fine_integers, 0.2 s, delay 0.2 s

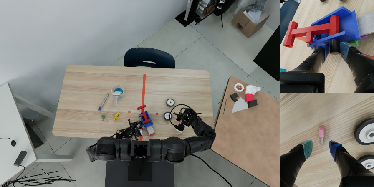R 214 -291 60, -4 3 -100, 49 87 0, 28. L 194 2 63, 62 -66 -42, -74 -33 -59, 18. Camera -41 -6 1324, 35 1 -94, 2 -100 -1
21442,-29097,6045,-7876,-29902,-238,2784,19398,194,6265,18811,-17839,16624,1752

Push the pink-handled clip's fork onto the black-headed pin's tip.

21252,-29176,5217,-7737,-29866,-106,2862,19391,176,6278,18803,-17846,16628,0
